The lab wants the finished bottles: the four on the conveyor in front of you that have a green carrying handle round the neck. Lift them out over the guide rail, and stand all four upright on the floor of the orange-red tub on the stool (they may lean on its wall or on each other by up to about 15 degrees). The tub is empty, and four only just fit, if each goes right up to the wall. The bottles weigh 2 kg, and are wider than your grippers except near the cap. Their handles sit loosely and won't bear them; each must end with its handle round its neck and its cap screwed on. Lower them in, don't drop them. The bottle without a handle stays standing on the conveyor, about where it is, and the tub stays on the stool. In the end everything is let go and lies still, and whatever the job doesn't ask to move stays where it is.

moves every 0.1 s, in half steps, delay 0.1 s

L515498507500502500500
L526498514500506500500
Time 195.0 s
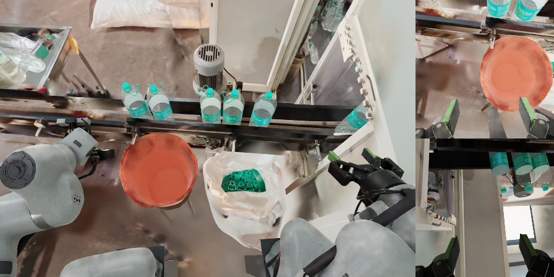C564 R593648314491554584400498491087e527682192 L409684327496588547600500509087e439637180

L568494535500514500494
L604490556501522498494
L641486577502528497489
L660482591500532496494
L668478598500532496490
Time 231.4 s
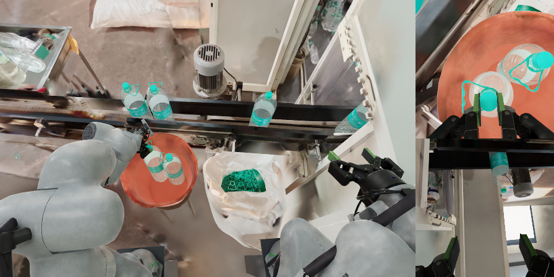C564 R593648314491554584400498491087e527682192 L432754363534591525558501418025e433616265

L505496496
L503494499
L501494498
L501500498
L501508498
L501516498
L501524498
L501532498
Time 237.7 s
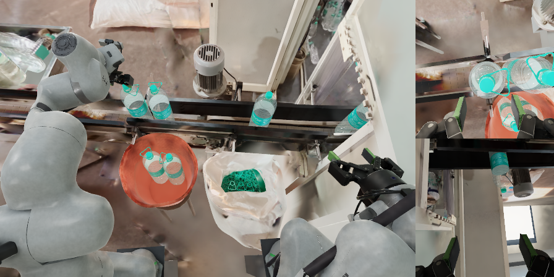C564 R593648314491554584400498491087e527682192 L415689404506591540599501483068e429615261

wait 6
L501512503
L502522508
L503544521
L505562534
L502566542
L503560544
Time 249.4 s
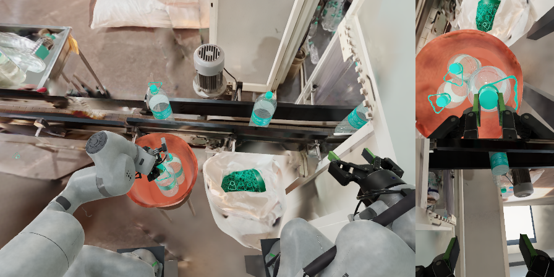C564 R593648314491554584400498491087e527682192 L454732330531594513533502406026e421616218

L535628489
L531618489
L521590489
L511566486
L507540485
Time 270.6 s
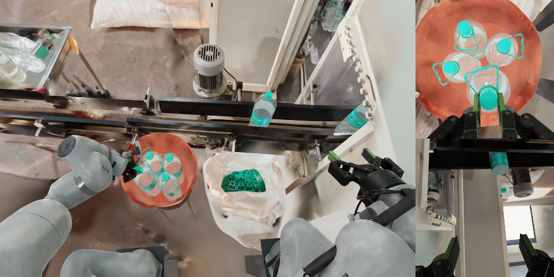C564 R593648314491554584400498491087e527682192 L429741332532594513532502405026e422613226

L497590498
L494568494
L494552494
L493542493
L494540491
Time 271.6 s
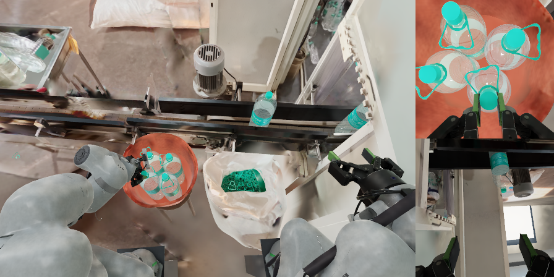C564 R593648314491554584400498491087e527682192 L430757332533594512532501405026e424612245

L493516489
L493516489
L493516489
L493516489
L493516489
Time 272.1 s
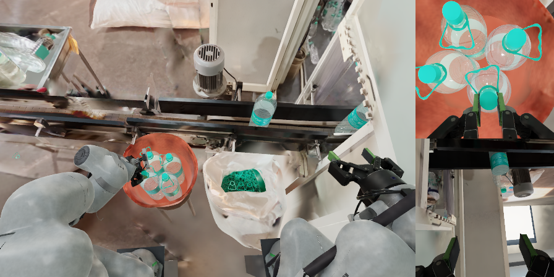C564 R593648314491554584400498491087e527682192 L430757333533593513533501405026e424612246

L494516487
L492516486
L492516486
L492516486496500502526
L494516487496500502526
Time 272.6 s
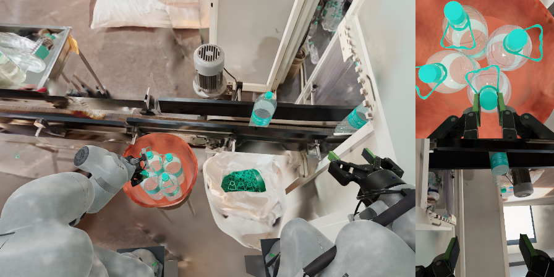C564 R593648314491554584400498491087e527682192 L430757333533593513533502406026e424612246

L494516487496500502526
L496516483494502501519
L498518480493502500507
L499518478493502500500
L500516481494502501500
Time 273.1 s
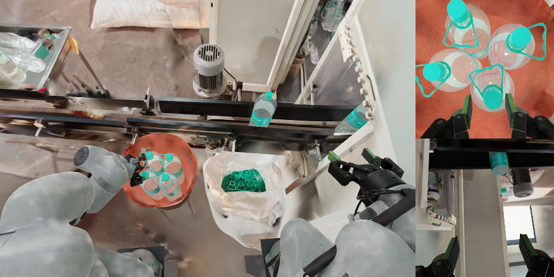C564 R593648314491554584400498491087e527682192 L429758333532594514534502406052e424612247

L501510484
L503504488
L503500492
L504498493
L503496495
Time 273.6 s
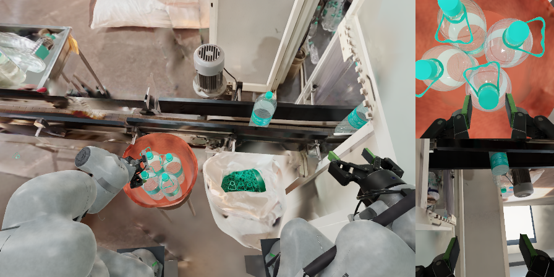C564 R593648314491554584400498491087e527682192 L428760331532594512533500406052e424612248

L504480498
L503462499
L503424499
L503388502
L505356508503496495500
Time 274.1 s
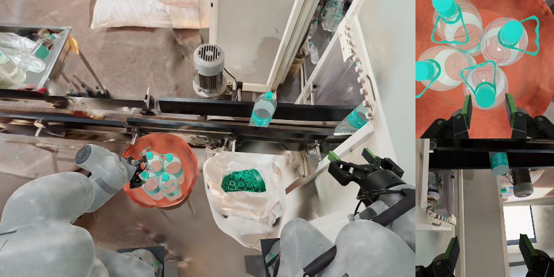C564 R593648314491554584400498491087e527682192 L429756330531595508531498405052e424612242

L505336510506494494500
L508332514507494497500
L508334517506494499500
L511340524503496502508
L511346528501496503508
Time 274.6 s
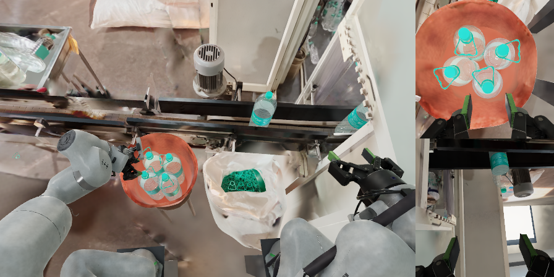C564 R593648314491554584400498491087e527682192 L431729333534593511531500405052e423614221

L510356532501496503514
L510362537500496504506
L506390532500496504507
L503416525498496503500
L499448516498496503500
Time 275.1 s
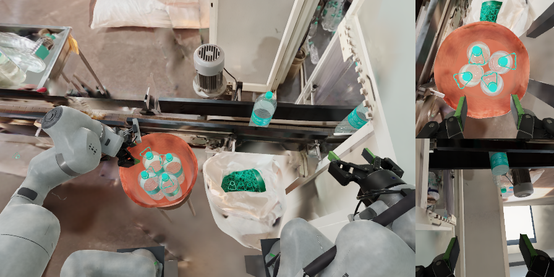C564 R593648314491554584400498491087e527682192 L434707338534593512531501405067e424616214

L496470510498494503500
L494482506498494503500
L495486504498496503500
L495486504
L495486504
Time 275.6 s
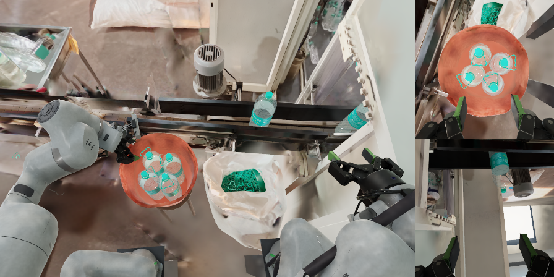C564 R593648314491554584400498491087e527682192 L434704339534593511531500405067e424616214

L497488505
L500490504
L501496503
L503498502
L503502499
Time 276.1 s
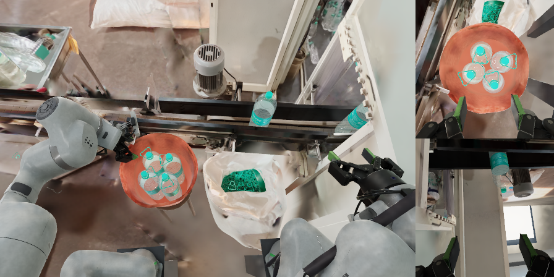C564 R593648314491554584400498491087e527682192 L433703339532594511533500406067e424616214

hold
hold
hold
hold
hold
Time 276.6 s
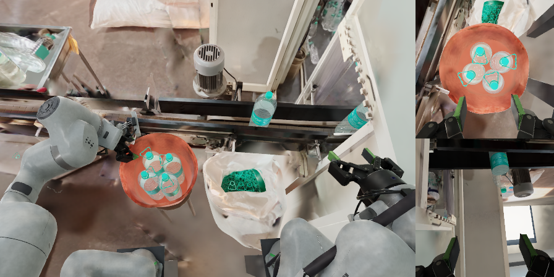C564 R593648314491554584400498491087e527682192 L433703339532594511533500405067e424616214

hold
hold
hold
hold
hold
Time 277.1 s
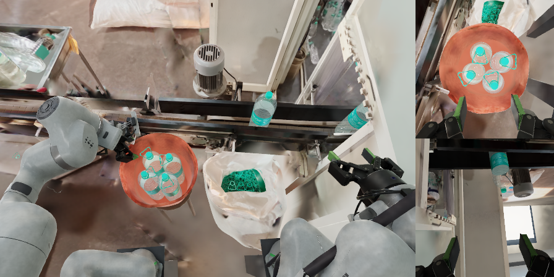C564 R593648314491554584400498491087e527682192 L433703339533594511533500406067e423616214

hold
hold
hold
hold
hold
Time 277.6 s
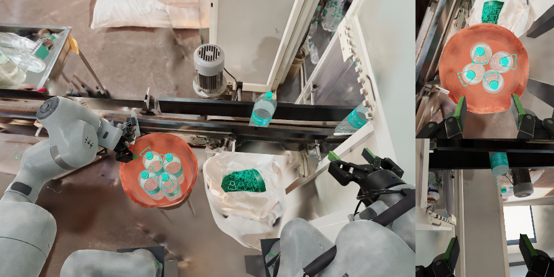C564 R593648314491554584400498491087e527682192 L433703339533594511533500405067e423616215

done
